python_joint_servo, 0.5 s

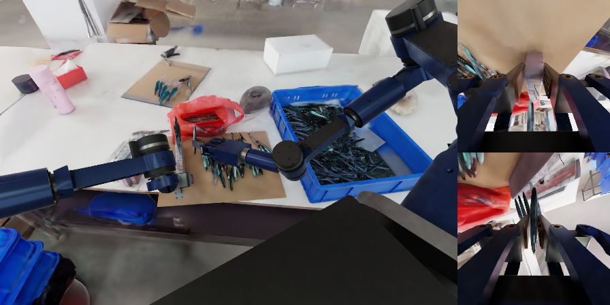R joints -36 39 -121 -35 55 -48, 512 -170 165, 84 48 -26, -41 87 29, 11. L joints 3 101 -57 128 -61 -82, 476 -79 53, 56 -17 -81, 28 96 0, 24. Torso joints 60. Base. Head -27 48. Camera 16 -29 683, 59 -31 -74, -46 -89 0
right.servo_j([-0.623, 0.683, -2.106, -0.604, 0.952, -0.835])
right.gripper.move(0.011)
left.servo_j([0.055, 1.763, -1.001, 2.234, -1.066, -1.424])
left.gripper.move(0.024)
torso.move(0.060)
base.move(0.000, 0.000, 0.000)
head.move(-0.471, 0.837)

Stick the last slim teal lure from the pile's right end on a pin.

right.servo_j([-0.662, 0.783, -1.925, -0.868, 0.840, -0.980])
right.gripper.move(0.000)
left.gripper.move(0.019)
head.move(-0.470, 0.836)
